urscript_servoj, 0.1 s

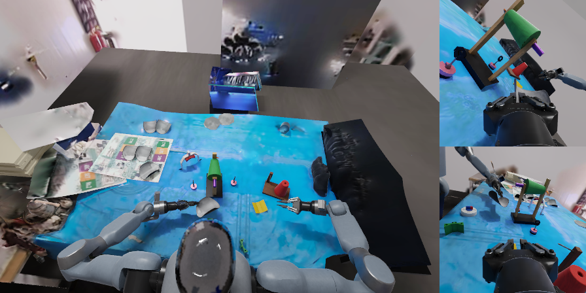R joints -15 7 -40 75 60 36 -72, 411 -361 159, 22 87 -44, 96 -13 23, 15. L joints 46 -24 17 -96 -86 16 45, 401 105 110, 28 -94 -18, -59 -32 74, 7. Camera -56 -20 1242, 62 1 -79, 6 -100 3
servoj([-0.2625, 0.1229, -0.6961, 1.3022, 1.0531, 0.6355, -1.2500]) # right
rq_move(218) # right
servoj([0.8060, -0.4240, 0.2940, -1.6804, -1.5077, 0.2822, 0.7799]) # left
rq_move(237) # left

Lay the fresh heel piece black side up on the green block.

servoj([-0.2187, 0.1279, -0.6698, 1.3872, 0.9663, 0.6076, -1.2447]) # right
rq_move(221) # right
servoj([0.7579, -0.4947, 0.3045, -1.6512, -1.5386, 0.3697, 0.7734]) # left
rq_move(255) # left
